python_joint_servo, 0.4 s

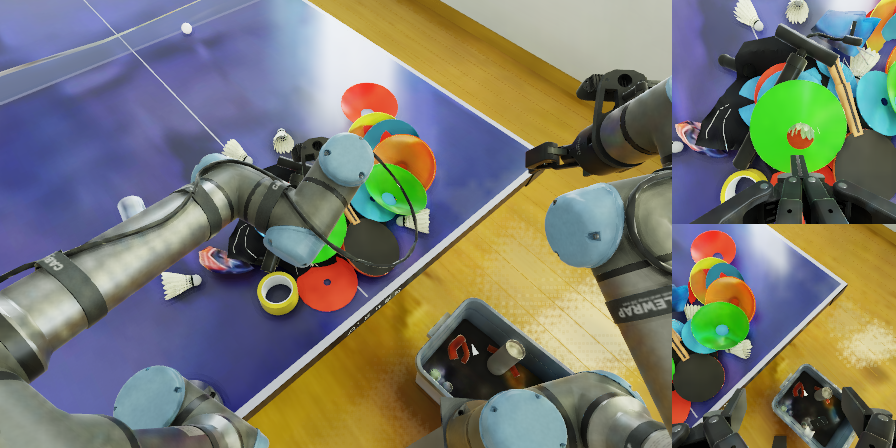R joints -72 -55 -112 -77 83 16, 382 -361 402, 47 0 -88, 0 -100 0, 88. L joints -117 -80 -119 -59 112 -45, 387 70 236, 37 23 -90, 36 -93 -9, 0. Camera -102 -10 922, 55 4 -83, 7 -100 0
right.servo_j([-1.262, -0.966, -1.954, -1.345, 1.446, 0.274])
right.gripper.move(0.088)
left.servo_j([-2.045, -1.400, -2.070, -1.025, 1.951, -0.787])
left.gripper.move(0.000)

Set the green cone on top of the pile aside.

left.servo_j([-2.023, -1.493, -2.134, -0.861, 1.948, -0.775])
